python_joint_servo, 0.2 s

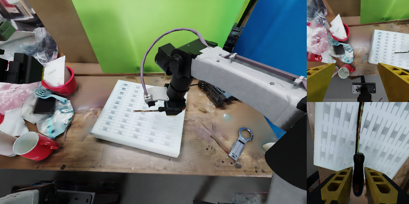R joints 37 120 107 -73 -8 -61, 320 -32 121, -3 16 -99, 99 15 -1, 23. L joints 12 77 99 -83 5 12, 280 352 325, 50 1 -87, -1 -100 -2, 94. Camera 57 2 565, 54 5 -84, 6 -100 -1
right.servo_j([0.654, 2.098, 1.868, -1.270, -0.141, -1.058])
right.gripper.move(0.023)
left.servo_j([0.207, 1.340, 1.726, -1.443, 0.095, 0.203])
left.gripper.move(0.094)

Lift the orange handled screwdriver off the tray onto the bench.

right.servo_j([0.620, 2.008, 1.728, -1.207, -0.129, -0.917])
right.gripper.move(0.011)
